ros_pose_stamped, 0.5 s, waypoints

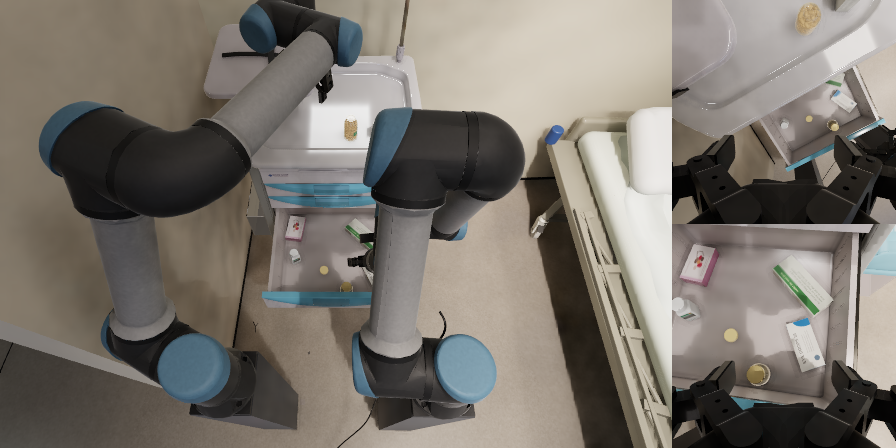R 375 -110 -130, 43 11 -89, 12 -99 -6, 85. L 656 63 280, 0 0 -100, -50 -86 0, 85. Camera -123 -28 938, 51 2 -86, 0 -100 -2
right_pose: {position: {x: 0.3747, y: -0.1096, z: -0.1295}, orientation: {x: -0.972, y: -0.053, z: -0.226, w: 0.046}}
right_gripper: {position: 0.0846}
left_pose: {position: {x: 0.6564, y: 0.0628, z: 0.2796}, orientation: {x: 0.965, y: -0.261, z: -0.001, w: 0.002}}
left_gripper: {position: 0.0846}

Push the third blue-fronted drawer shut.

right_pose: {position: {x: 0.2349, y: -0.0515, z: -0.2773}, orientation: {x: -0.976, y: 0.002, z: -0.216, w: 0.001}}
right_gripper: {position: 0.0850}
left_pose: {position: {x: 0.6565, y: 0.0625, z: 0.2796}, orientation: {x: 0.965, y: -0.261, z: -0.001, w: 0.002}}
left_gripper: {position: 0.0850}
